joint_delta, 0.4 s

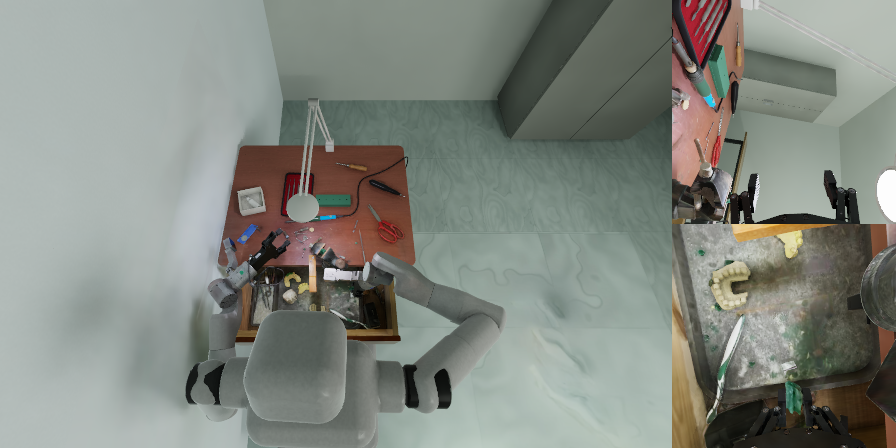R joints 51 48 -79 -114 18 60 40, 312 -108 -33, 6 25 -97, 99 -10 3, 17. L joints 14 11 -13 -115 -137 42 29, 430 142 165, 73 -68 4, 14 20 97, 69. Camera 25 -49 1140, 43 1 -90, 1 -100 -1

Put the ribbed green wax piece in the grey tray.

R411457440559483434397493 L500500500500500500500501
